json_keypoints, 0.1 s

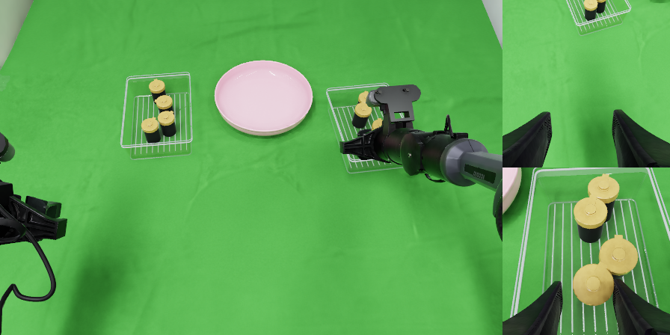R 536 -222 50, 68 13 -72, 17 -98 -1, 40. L 269 268 212, 63 -8 -77, -15 -99 -2, 47. Camera 9 -25 688, 57 4 -82, 6 -100 0
{"right": {"points": [454.1, -237.8, 135.9, 531.0, -192.7, 50.1, 541.6, -252.1, 49.5]}, "left": {"points": [193.5, 277.9, 304.9, 264.4, 235.1, 211.7, 274.3, 301.7, 213.0]}}

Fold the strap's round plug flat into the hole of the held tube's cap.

{"right": {"points": [454.2, -237.4, 135.5, 531.0, -192.4, 49.5, 541.5, -252.2, 49.0]}, "left": {"points": [193.8, 279.0, 301.8, 265.5, 236.3, 209.0, 275.3, 304.1, 210.7]}}
